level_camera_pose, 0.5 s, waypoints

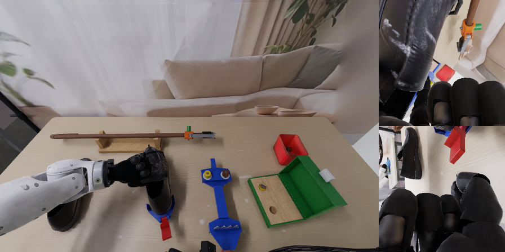R -60 549 45, -21 78 58, 95 1 32, 0, tips 2 -146 193, 15 -147 189, -4 -124 119, -5 -129 104, 21 -117 96. L -131 517 274, 33 91 23, 88 -39 28, 62, tips -38 115 207, -12 191 202, -4 128 108, 4 136 94, 15 128 80. Camera 622, -1 72 70, 100 1 0
R485637261479578558595501532000t500500500i500500500m500500500r500500500l500500500 L467629319533591523588461528062t500500500i500500500m500500500r500500500l500500500

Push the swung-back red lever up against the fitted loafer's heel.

R485639263479578559595501532000 L466631318532592523588463528020t500501500
